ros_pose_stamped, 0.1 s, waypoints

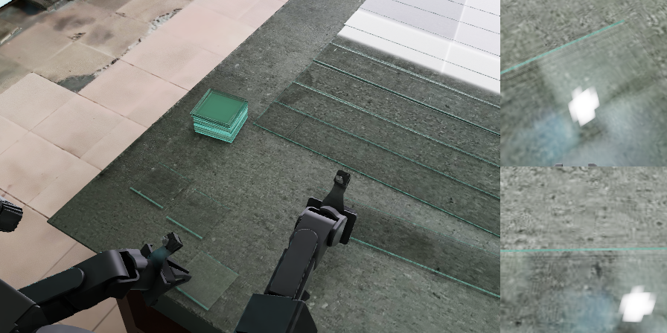R 666 -212 46, 80 7 -60, 9 -100 0, 9. L 367 -27 36, 67 -39 -63, -51 -86 -2, 9. Camera -83 -476 1055, 56 36 -75, 55 -84 0
right_pose: {position: {x: 0.6661, y: -0.2116, z: 0.0460}, orientation: {x: -0.893, y: -0.040, z: -0.448, w: 0.017}}
right_gripper: {position: 0.0086}
left_pose: {position: {x: 0.3665, y: -0.0268, z: 0.0356}, orientation: {x: 0.869, y: -0.245, z: 0.417, w: 0.107}}
left_gripper: {position: 0.0094}

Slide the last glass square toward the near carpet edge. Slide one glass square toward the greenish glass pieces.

right_pose: {position: {x: 0.6736, y: -0.2080, z: 0.0432}, orientation: {x: -0.894, y: -0.040, z: -0.445, w: 0.018}}
right_gripper: {position: 0.0083}
left_pose: {position: {x: 0.3595, y: -0.0423, z: 0.0410}, orientation: {x: 0.866, y: -0.246, z: 0.420, w: 0.114}}
left_gripper: {position: 0.0092}
